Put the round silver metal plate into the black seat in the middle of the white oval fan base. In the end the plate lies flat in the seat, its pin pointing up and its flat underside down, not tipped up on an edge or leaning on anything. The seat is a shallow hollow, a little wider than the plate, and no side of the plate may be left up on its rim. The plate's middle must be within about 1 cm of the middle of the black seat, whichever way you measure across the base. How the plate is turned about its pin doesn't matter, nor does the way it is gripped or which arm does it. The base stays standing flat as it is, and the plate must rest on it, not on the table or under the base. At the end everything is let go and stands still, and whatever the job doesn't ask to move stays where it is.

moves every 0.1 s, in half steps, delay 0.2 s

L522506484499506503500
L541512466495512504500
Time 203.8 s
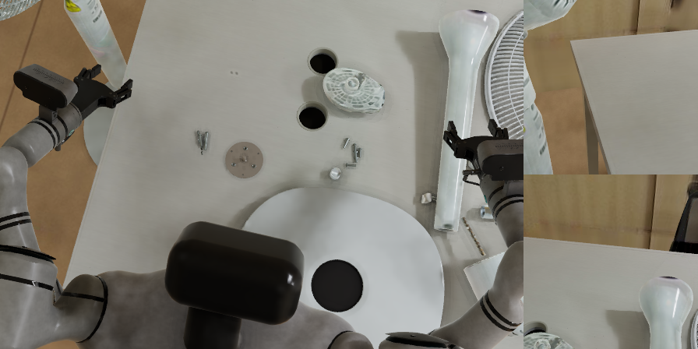C574 R586760342497558581600499505064e564748246 L426789376537557573590499456065e412751266

L554518455493514505490e490496474
L552520456494516507490e482494473
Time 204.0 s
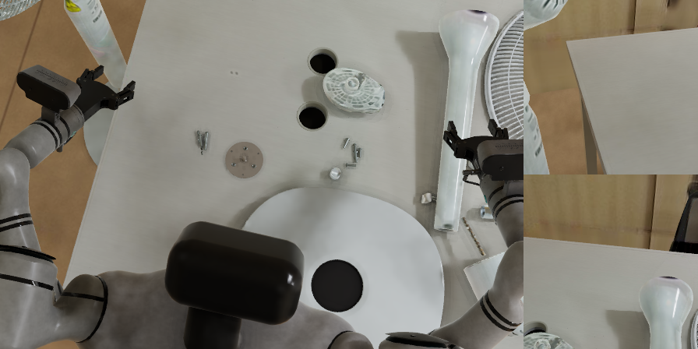C574 R586760342497558581600499505064e564748246 L429789374539558572588500453065e412751265

L544518456493516509494
L544516458492514507493
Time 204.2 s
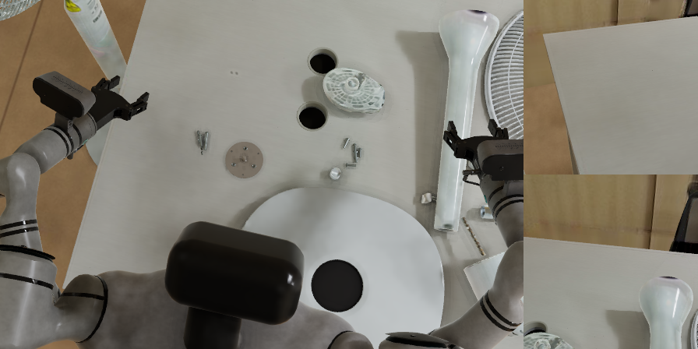C574 R586760342497558581600499505064e564748246 L436791369542560568585499448059e412751262

L554518455494516507493e483494483
L552518456494516507495e475492484
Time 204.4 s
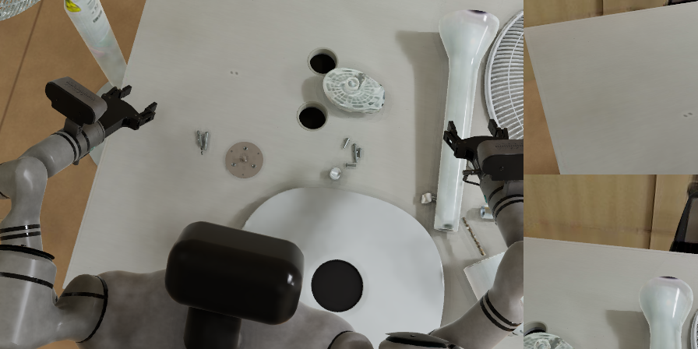C574 R586760342497558581600499505064e564748246 L440792365544563564582501443055e411750261

L542518457495516508493
L544518458494516507494
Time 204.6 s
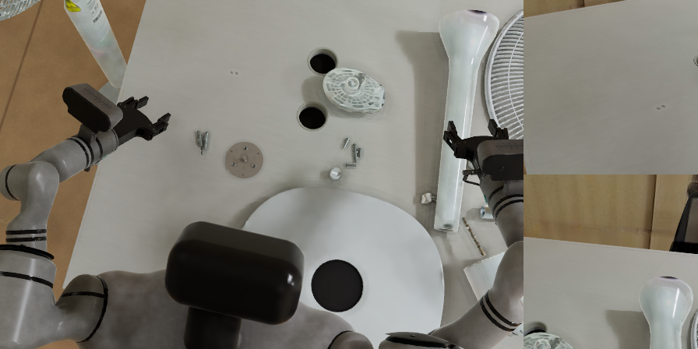C574 R586760342497558581600499505064e564748246 L447794360547566559578500438050e410750259

L550518456492516507500e482494498
L553516457494514507493e475492503
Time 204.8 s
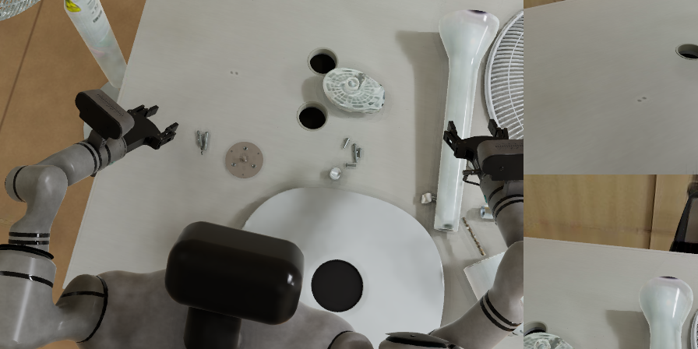C574 R586760342497558581600499505064e564748246 L452796356548568555574502433046e408750258

L547514459496516508493
L545514460494516507495
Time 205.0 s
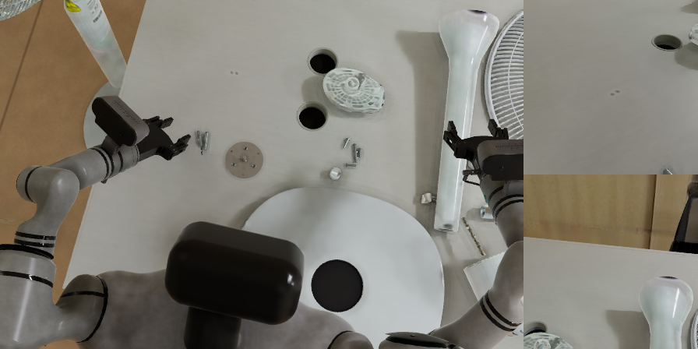C574 R586760342497558581600499505064e564748246 L458798351550571550571500429043e407749258

L546514462494516507500
L545510466496514506500e482496520
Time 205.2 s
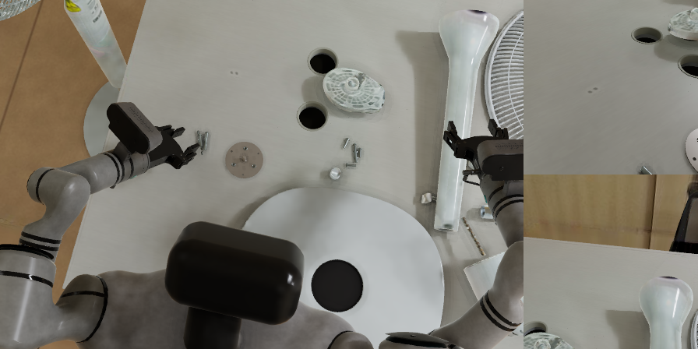C574 R586760342497558581600499505064e564748246 L462800346551573546566501425038e407749259

L537508474495512504500e472492523
L524506483500510506500
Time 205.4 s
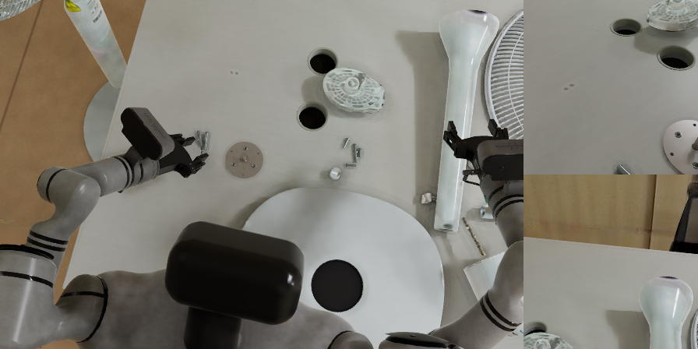C574 R586760342497558581600499505064e564748246 L468801342552575541562500422037e407749260

L519506487499506504500
L518504485498506501500e483494517
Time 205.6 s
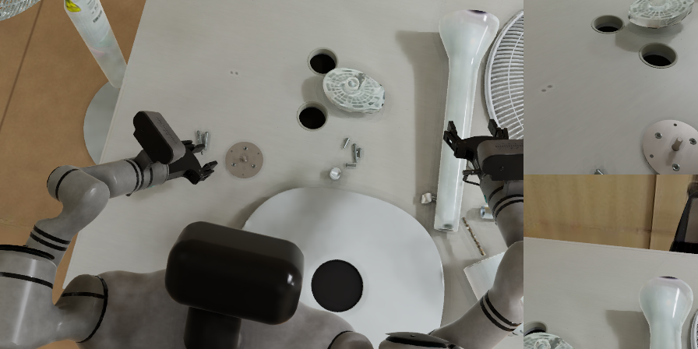C574 R586760342497558581600499505064e564748246 L471802340552576538559500419037e405749262

L516504490498506501500e476492522
L508504493499506504500
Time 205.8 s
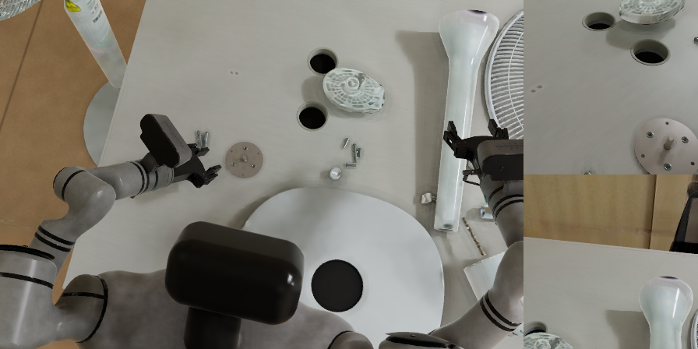C574 R586760342497558581600499505064e564748246 L473803338552577537557500418037e405749263

L511502494
L512502491498504501500
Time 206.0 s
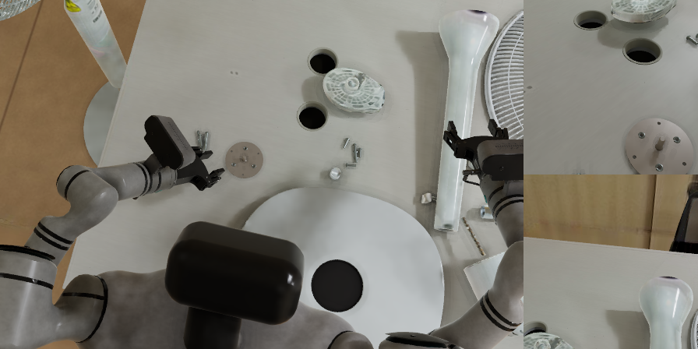C574 R586760342497558581600499505064e564748246 L474803337552578535556500417037e403748264

L514502491498504501500e485494518
L512502491499504503500e482492520
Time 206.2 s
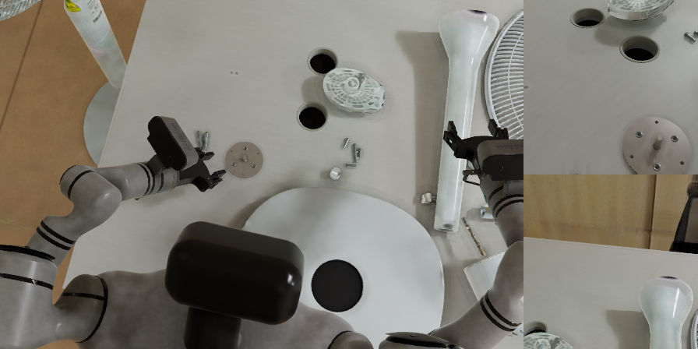C574 R586760342497558581600499505064e564748246 L475803336552578534555500416037e403748265

hold
hold
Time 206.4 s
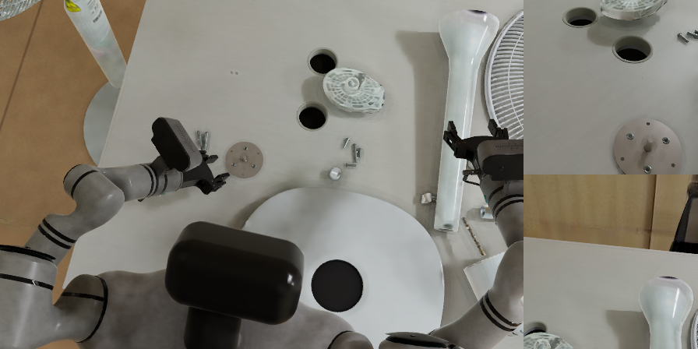C574 R586760342497558581600499505064e564748246 L477804335552579532554499416037e402747267

hold
hold
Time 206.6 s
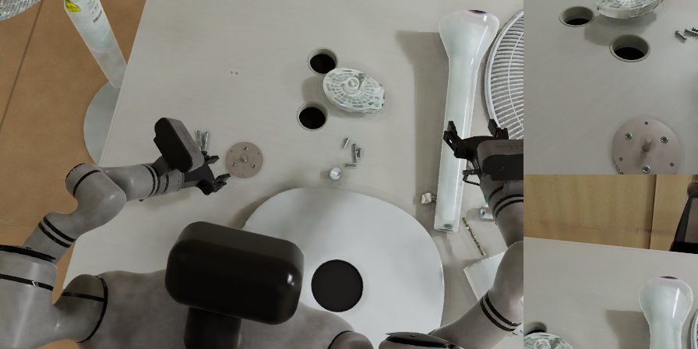C574 R586760342497558581600499505064e564748246 L477804335552579532553500415037e401747268

L523506515
L539512526
L535506521
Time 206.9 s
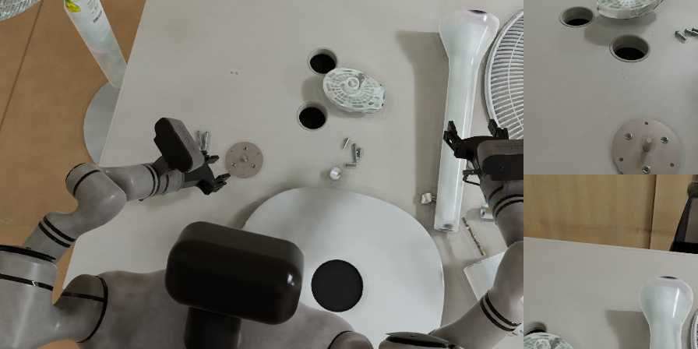C574 R586760342497558581600499505064e564748246 L477804335551579532553500415037e402747269

L530508517e502498529
L526514518e499496532
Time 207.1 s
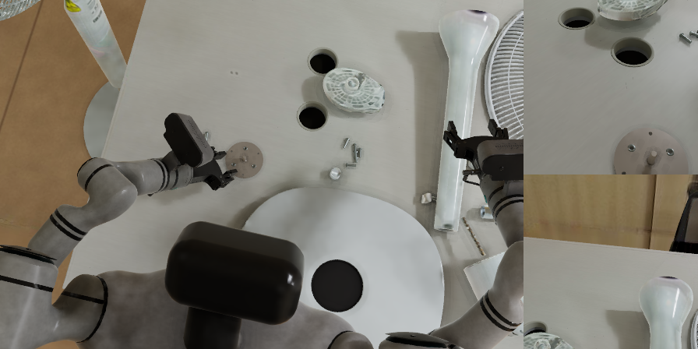C574 R586760342497558581600499505064e564748246 L481805338551579532553500415037e404748272

L521512518
L518508515
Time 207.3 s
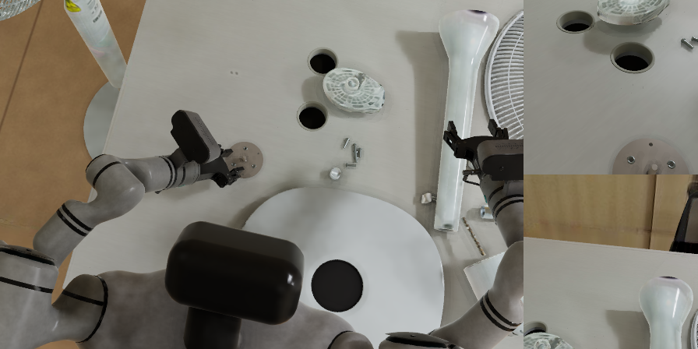C574 R586760342497558581600499505064e564748246 L484807339552579532553499415037e405748275

L516506509
L514506508e494494519
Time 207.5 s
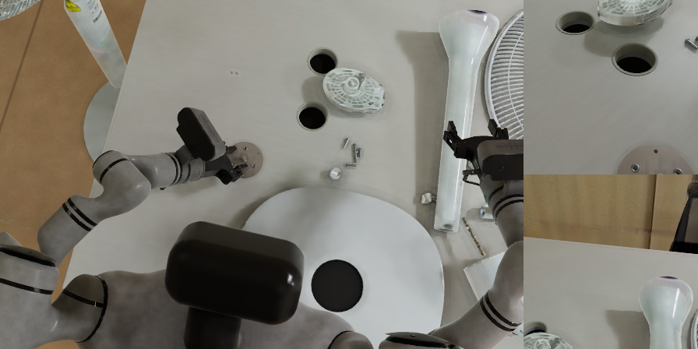C574 R586760342497558581600499505064e564748246 L486808341551579532553500415037e406748277

L511508507e490492521
L507508508
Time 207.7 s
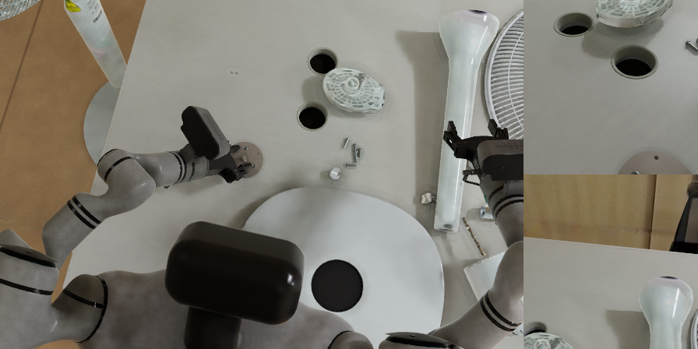C574 R586760342497558581600499505064e564748246 L487809341552579532553500415037e407748278

L509508507
L511508507
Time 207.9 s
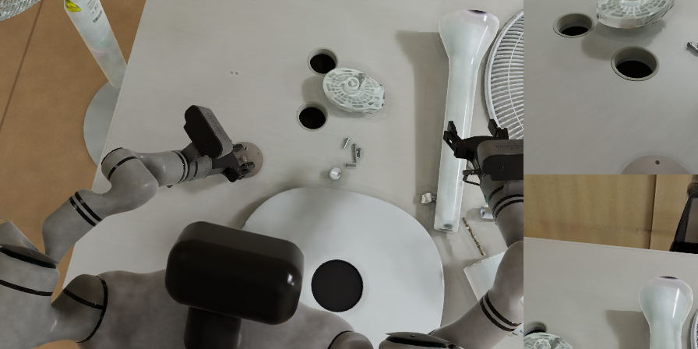C574 R586760342497558581600499505064e564748246 L488809342552579532553500415037e406747280

L508504504e493494515
L504500501e490492512
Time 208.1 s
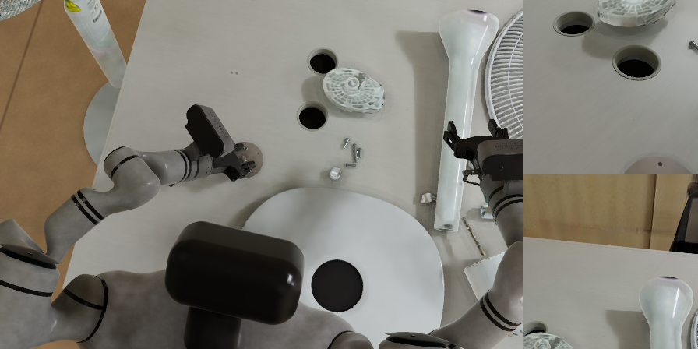C574 R586760342497558581600499505064e564748246 L489810343551579532553500415037e407747281

hold
hold
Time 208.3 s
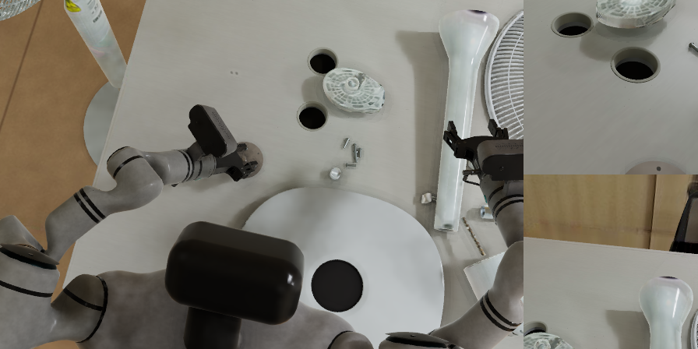C574 R586760342497558581600499505064e564748246 L490811343552579532553500415037e407747283

hold
L500500500499500498463
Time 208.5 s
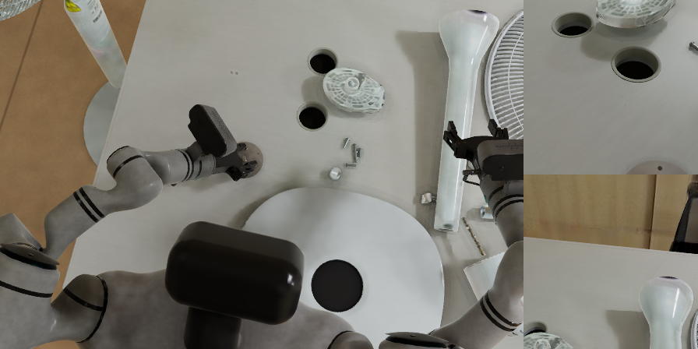C574 R586760342497558581600499505064e564748246 L490811343552579532553500415037e406746283

L500500500499500498463
L498502501500500500477
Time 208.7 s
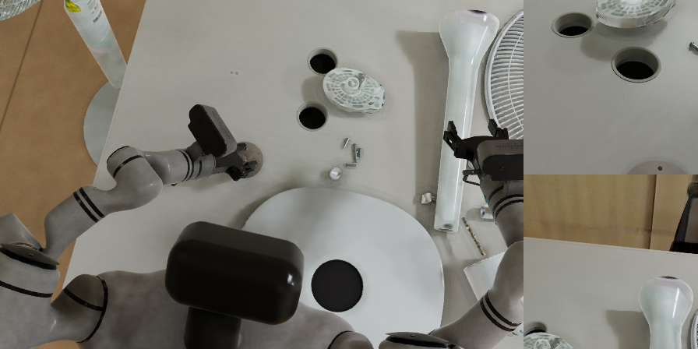C574 R586760342497558581600499505064e564748246 L490811343552579532553500415031e406746283

hold
hold
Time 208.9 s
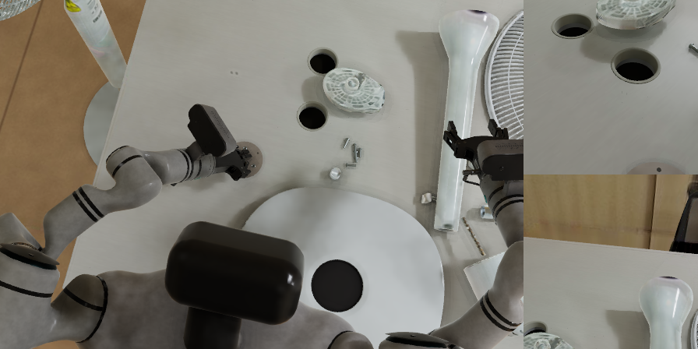C574 R586760342497558581600499505064e564748246 L490811343552579532553500415005e406746283

hold
L502482495500508500496
L504462492500516500496
L514444480502526499496
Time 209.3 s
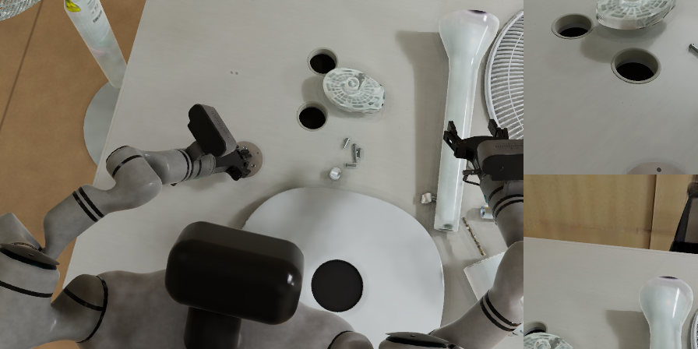C574 R586760342497558581600499505064e564748246 L490810343552579532552500415005e405746284

L521438465502534499496
L527448452500532500496
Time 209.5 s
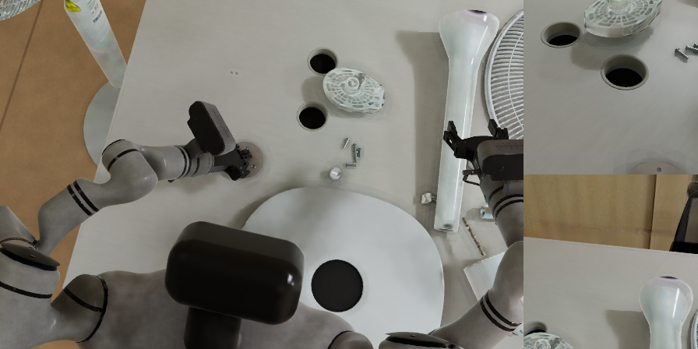C574 R586760342497558581600499505064e564748246 L491806341555579528546500411005e403744287

L528462449500528500496
L526474454500524500496
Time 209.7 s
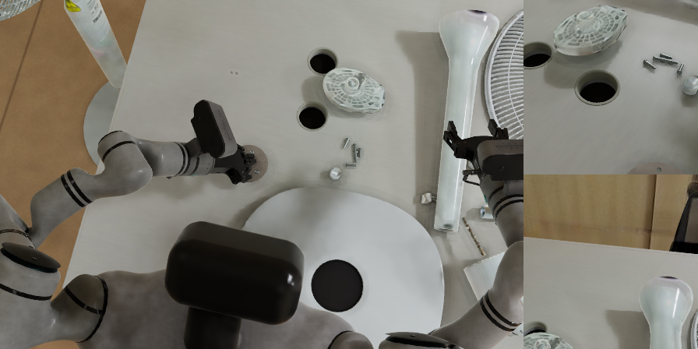C574 R586760342497558581600499505064e564748246 L493800337558579521535500406006e402741291

L527482452500522500496
L534486443500526500495
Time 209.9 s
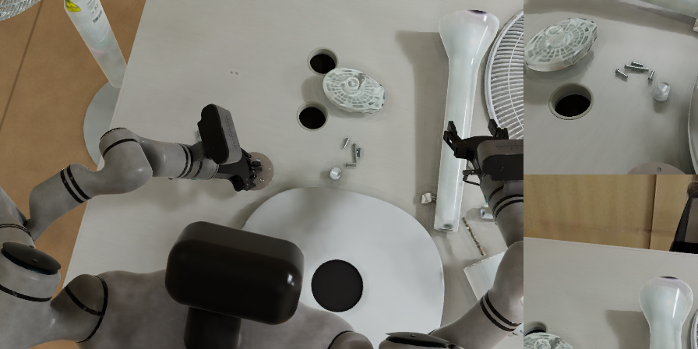C574 R586760342497558581600499505064e564748246 L496796332560579516526500403006e401740294

L532490448500524500495
L532492448500524500495
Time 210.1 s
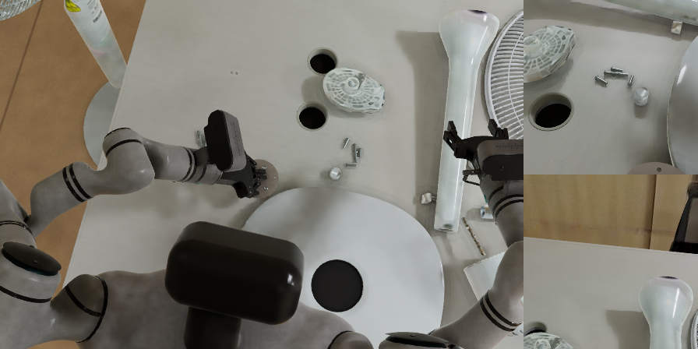C574 R586760342497558581600499505064e564748246 L499795327561579511518500402006e402739295

L535496438500526500495
L533496445499522498495
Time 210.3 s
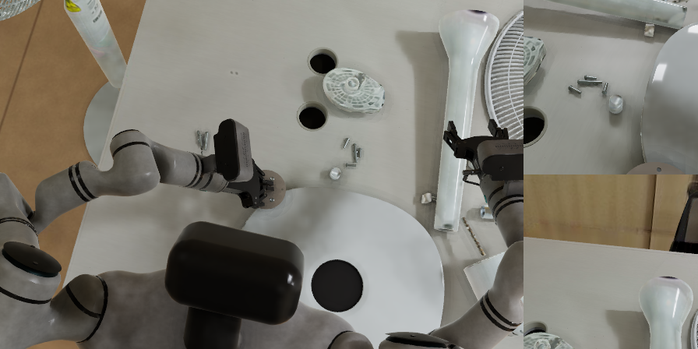C574 R586760342497558581600499505064e564748246 L502794322561579506509500400006e404739297

L532496448499522498495
L536498440500526500495
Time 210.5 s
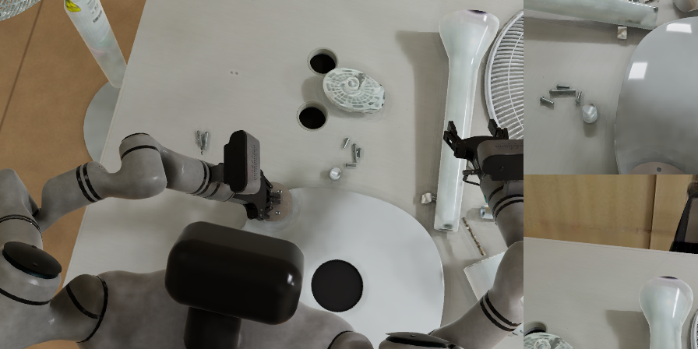C574 R586760342497558581600499505064e564748246 L505794316561579500500500400006e406739298

L533498445500524500495
L531498446500524500495
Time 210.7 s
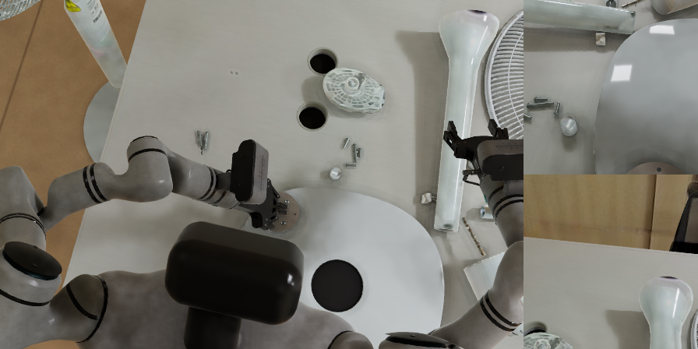C574 R586760342497558581600499505064e564748246 L508794310561579495492500400006e408739300

L533498439500526500495
L533496443499524498495
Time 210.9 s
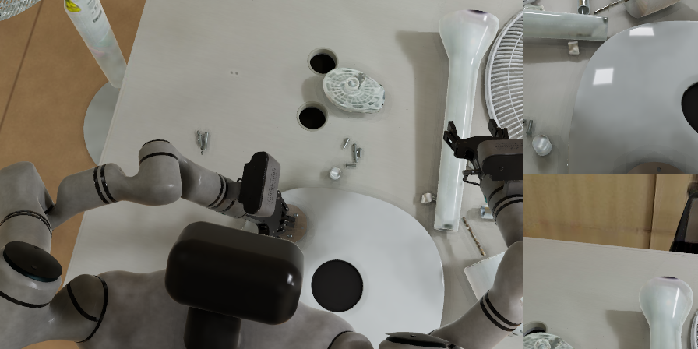C574 R586760342497558581600499505064e564748246 L511794305561579490483500401006e411739301

L530496453499520498495
L525498457498518501495
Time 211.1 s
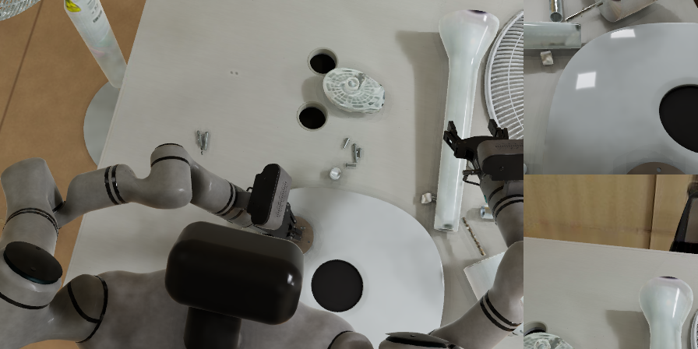C574 R586760342497558581600499505064e564748246 L515794299559579485474500403006e415739303

L522498460498518501495
L518498468500514500495
